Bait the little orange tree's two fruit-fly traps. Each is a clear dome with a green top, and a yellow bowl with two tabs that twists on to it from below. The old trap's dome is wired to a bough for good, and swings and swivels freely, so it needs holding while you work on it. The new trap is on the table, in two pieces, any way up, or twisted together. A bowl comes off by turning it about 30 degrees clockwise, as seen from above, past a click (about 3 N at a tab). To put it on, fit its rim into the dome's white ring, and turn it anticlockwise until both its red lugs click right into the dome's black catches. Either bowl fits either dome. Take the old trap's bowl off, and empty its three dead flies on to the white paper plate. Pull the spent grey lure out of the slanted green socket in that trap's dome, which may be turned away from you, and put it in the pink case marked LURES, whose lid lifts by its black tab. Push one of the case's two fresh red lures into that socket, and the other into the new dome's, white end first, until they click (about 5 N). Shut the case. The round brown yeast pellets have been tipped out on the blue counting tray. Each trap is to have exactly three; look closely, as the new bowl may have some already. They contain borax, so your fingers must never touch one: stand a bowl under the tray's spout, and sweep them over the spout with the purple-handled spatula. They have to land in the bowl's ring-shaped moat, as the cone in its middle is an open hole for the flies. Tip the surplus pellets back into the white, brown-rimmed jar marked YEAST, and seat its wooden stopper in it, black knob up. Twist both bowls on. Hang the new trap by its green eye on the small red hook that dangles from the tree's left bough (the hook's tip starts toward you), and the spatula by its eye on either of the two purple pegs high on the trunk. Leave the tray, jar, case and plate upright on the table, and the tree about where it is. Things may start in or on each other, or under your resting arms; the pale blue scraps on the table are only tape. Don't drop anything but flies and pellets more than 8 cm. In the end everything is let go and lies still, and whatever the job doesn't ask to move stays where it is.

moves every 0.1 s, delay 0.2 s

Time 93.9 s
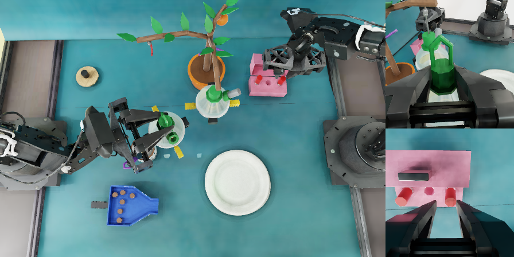C575 R564682340498600501600502496025 L488639294590514541541504409024

R507515495
R507517495
R507517494497500498500
R507516494497500498500
R507516494497500498500
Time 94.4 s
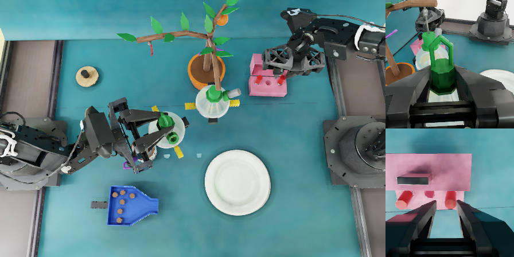C575 R564682340497600502600503496025 L488639294590514541541504409024

R507516495
R506515495498500498475
R505514497498500499475
R507515494497500498488
R507513493497500498500
R510514491496500497500
R509512491496500497500
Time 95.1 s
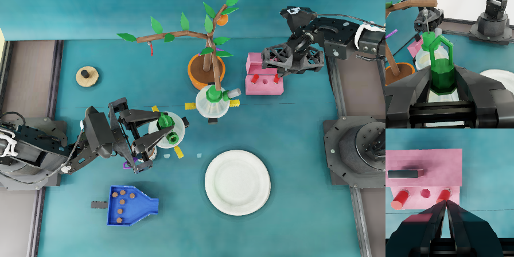C575 R563682341495600503600505496000 L488639294590514541541504409024

R508512492496500497500
R509513492496500497500
R508512492496500498500
R509512492496500498500
R509512491496500497500
R509512492497500497500
R509512492497500497500
R508512492497500497500
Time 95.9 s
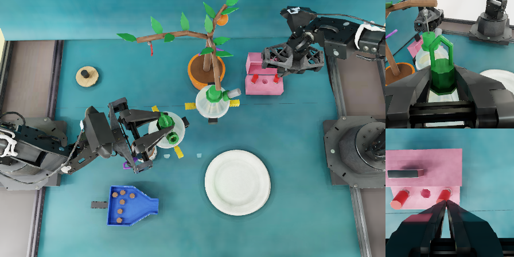C575 R563682341495600503600505496000 L488639294590514541541504409024

R508512492497500497500
R504501496498500499500
R500491499500500500500
R499484499500499500514
R497477501500498500513
R499479498498498499523
R501484496497498497515
R502490496498498498508
R501494498
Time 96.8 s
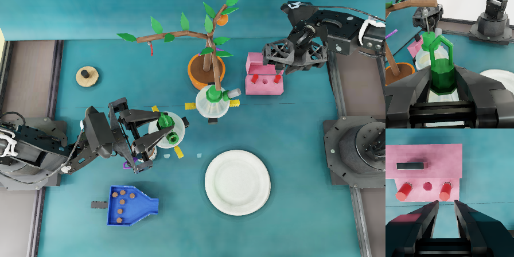C575 R563676341498600500600502497026 L488639294590514541541504409024

R501496500
R500496500
R501497500
R500497500
hold
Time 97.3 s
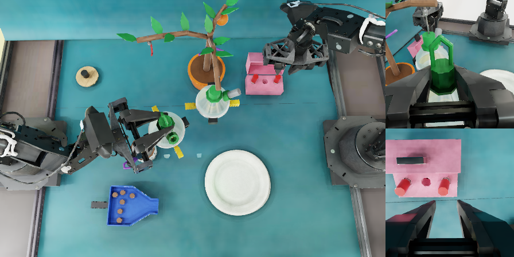C575 R563675340499600499600501498027 L488639294590514541541504409024

hold
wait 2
R501510499499500499500
R502520497
R502519497
R502520496
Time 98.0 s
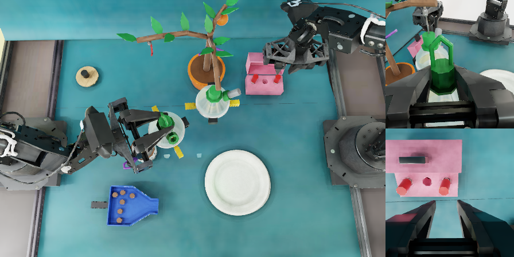C575 R563676341498600500600502498027 L488639294590514541541504409024

R502521496499500498500
R502519495
R503518494
R503517495
R504515495
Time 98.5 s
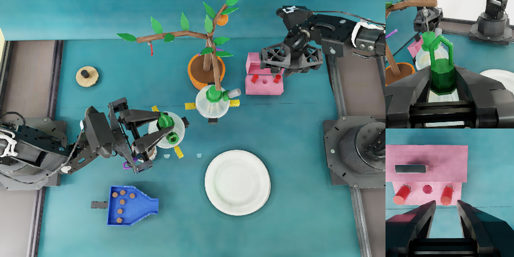C575 R562681341498600500600502499027 L488639294590514541541504409024

R504514495
R504514495
R504514495
R505512495
R505510495
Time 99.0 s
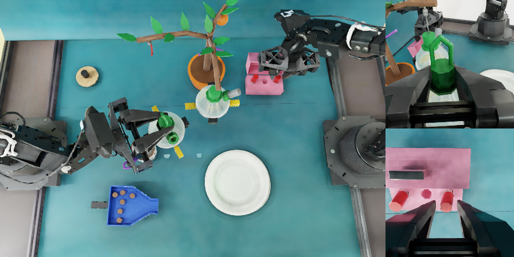C575 R562684341498600500600502499027 L488639294590514541541504409024

R504507495
R504507495
R503505497499500498473
R500500500500501500473
R500500500500500500486
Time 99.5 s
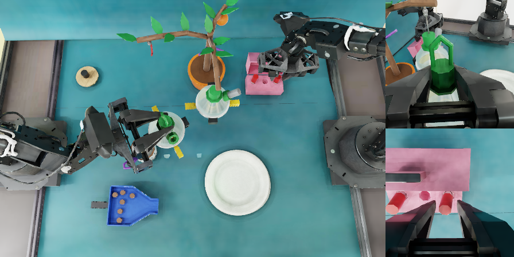C575 R562686340499600500600501499015 L488639294590514541541504409024

R500500500500500500486
R500500501500500500486
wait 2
R499492502501500501490
R497484503
R497474504
R497467503
R497464502502500502490
R496463501503500502490
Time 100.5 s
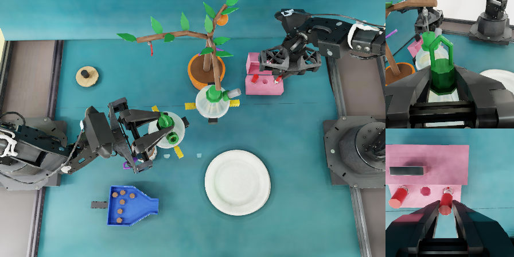C575 R562680340499600500600501499015 L488639294590514541541504409024

R486465485506498503490
R475468469509495503490
R465467458512492504490
R463467456513491505490
R465467457514491505490
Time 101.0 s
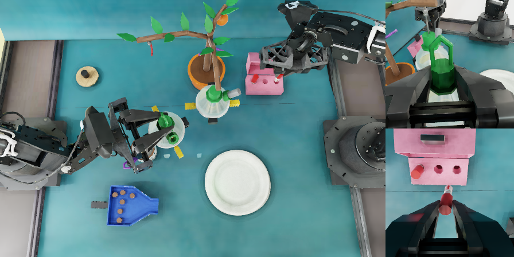C575 R555666331496600508600504503015 L488639294590514541541504409024

R465467457514491505490
R465469458513492504490
R464470457513492503490
R464470458514492503490
R462470458514491504490
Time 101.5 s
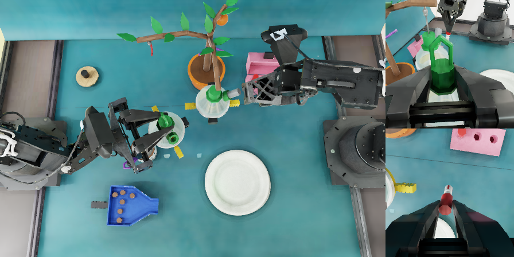C575 R541654311488596526598508516015 L488639294590514541541504409024

R460471460515491504490
R458473462516491504490
R455476464517490504490
R451476465518490505490
R449476466518490506490
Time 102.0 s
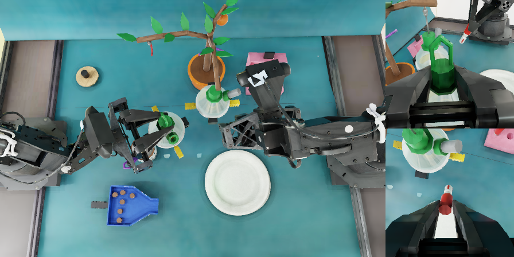C575 R524644292479587544595507531015 L488639294590514541541504409024

R449476466519490507490
R450476466519490507490
R449475466519490507490
R462484480514493505490
R475493495509496503490
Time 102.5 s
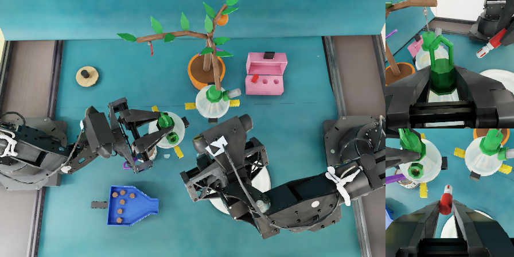C575 R502636276464570561588503548015 L488639294590514541541504409024

R487496503504499502490
R493494505
R496492505
R497492504
R497491504
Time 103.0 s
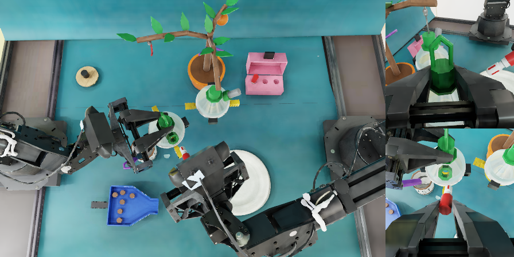C575 R497637273461566565586500551015 L488639294590514541541504409024

R498494503
R499495502
R500497502
hold
R501498500
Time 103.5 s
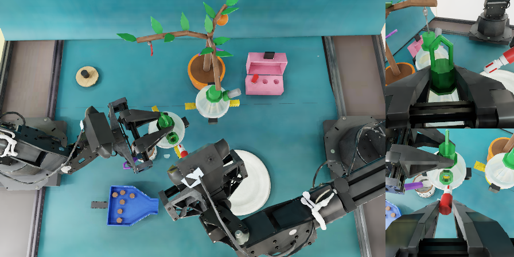C575 R496635274461565565586501551015 L488639294590514541541504409024

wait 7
R499500503500496503490
R498500506499493506490
R500503507499494504490
R499507507499497502490
R499510507
R499509505
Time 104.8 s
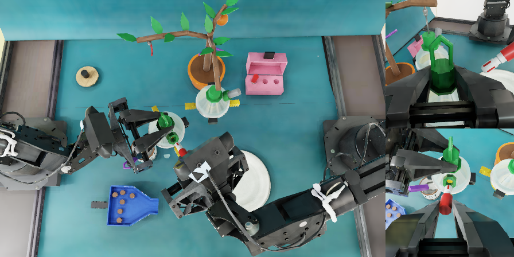C575 R495634275453563561582506557015 L488639294590514541541504409024

R498508505
R497509505
R498510504
R499510503
R499509501
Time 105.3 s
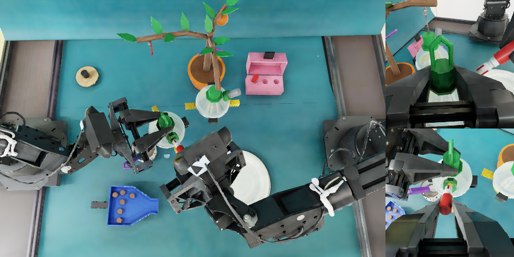C575 R494635277452563561582508557015 L488639294590514541541504409024

R500510501
R500510501
R500510501
R500510502
R500507502
R500503501
hold
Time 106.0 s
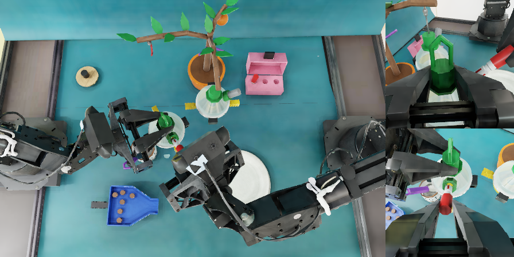C575 R494637278452563561582507557015 L488639294590514541541504409024

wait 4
R501500498
R501499496
R500501498
R499503501
R499502500
hold
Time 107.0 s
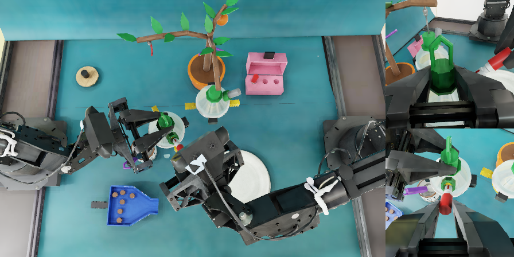C575 R494637278453563561582506556015 L488639294590514541541504409024

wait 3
R499500501
R498502502
R497504505
R497505507
R496507510
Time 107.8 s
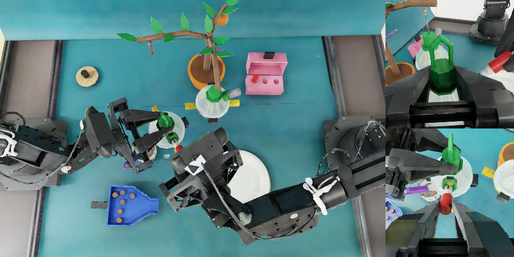C575 R493638278452563561582507557015 L488639294590514541541504409024

R495507511
R496506508
R497506507
R496506508
R496506509
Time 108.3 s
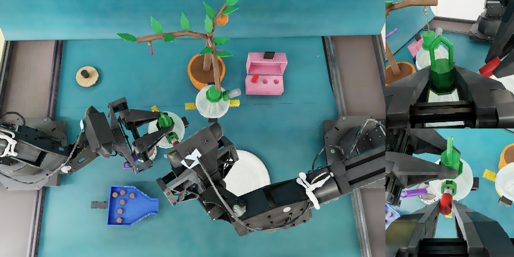C575 R492640280452563561582507557015 L487640294590515542541504409024

R496507509 L501498500
R496506510 L501498499
R496506508 L501498500
R496505508
R497505506 L501498500
